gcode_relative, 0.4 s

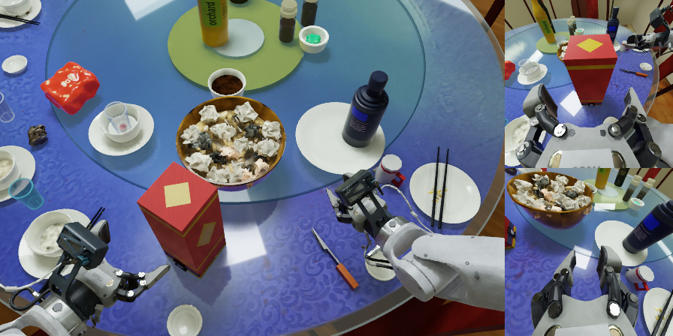R 508 -174 152, 89 36 -29, 42 -89 17, 38. L 414 217 255, 70 -68 -21, -70 -71 0, 126. Camera 137 77 900, 51 -9 -85, -18 -98 0

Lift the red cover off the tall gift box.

T1 G91 G1 X-45.6 Y-0.5 Z-23.9 A-3.1 B9.6 C5.1 S37.6
T2 G91 G1 X-0.1 Y-0.2 Z0.5 A-0.2 B0.0 C0.0 S126.2
